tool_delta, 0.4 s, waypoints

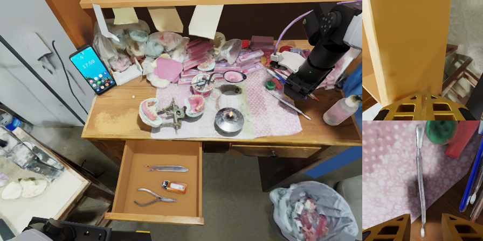R 299 488 356, 0 100 9, 74 -6 67, 24. L -127 591 -9, 3 76 64, -5 65 -76, 0. Camera 707, -5 87 49, 100 6 0

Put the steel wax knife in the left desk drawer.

R490492566511488500501 L500500500500500500500
